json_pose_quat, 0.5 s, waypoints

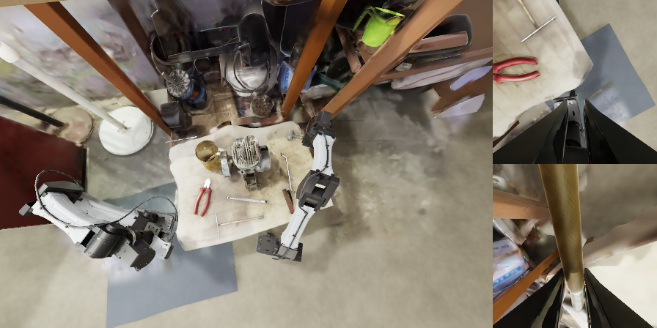R 565 -370 28, 35 -1 -94, -93 12 -35, 28. L -38 175 137, -5 -27 -96, -98 17 0, 25. Camera 136 -127 877, 25 5 -97, 20 -98 0
{"right": {"position": [0.565, -0.370, 0.028], "rotation": [0.129, -0.651, 0.738, -0.123], "gripper": 0.028}, "left": {"position": [-0.038, 0.175, 0.137], "rotation": [0.104, 0.637, -0.759, 0.087], "gripper": 0.025}}

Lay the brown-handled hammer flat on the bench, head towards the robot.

{"right": {"position": [0.555, -0.360, 0.028], "rotation": [0.121, -0.650, 0.743, -0.107], "gripper": 0.040}}
